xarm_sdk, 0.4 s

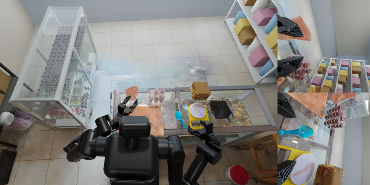R 260 -445 152, 75 30 -59, 37 -93 -1, 103. L 407 26 228, 88 -41 -24, -42 -91 0, 52. Camera -146 -36 1357, 47 2 -88, 5 -100 1
right.set_servo_cartesian([260.2, -445.2, 151.8, -179.3, -53.5, 20.9])
right.set_gripper_position(850)
left.set_servo_cartesian([406.9, 26.2, 228.4, -179.6, -76.3, -25.4])
left.set_gripper_position(432)

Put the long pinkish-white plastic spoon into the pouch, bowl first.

left.set_servo_cartesian([400.9, 18.1, 222.6, -170.2, -74.2, -38.5])
left.set_gripper_position(426)
